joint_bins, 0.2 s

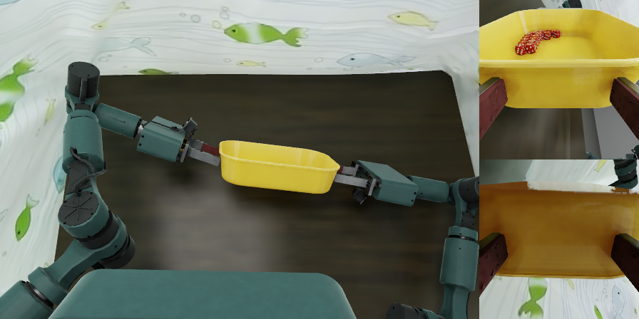R joints 147 -94 109 66 85 -98 -31, 393 -218 105, 13 98 13, -56 -4 83, 68. L joints -13 127 -11 56 -150 114 66, 416 41 137, -25 -94 -24, -56 -7 83, 67. Camera 173 -17 839, 32 1 -95, 2 -100 0

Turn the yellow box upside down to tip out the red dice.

110 121 135 151 130 144 147 196 125 127 108 124 134 122 119 196
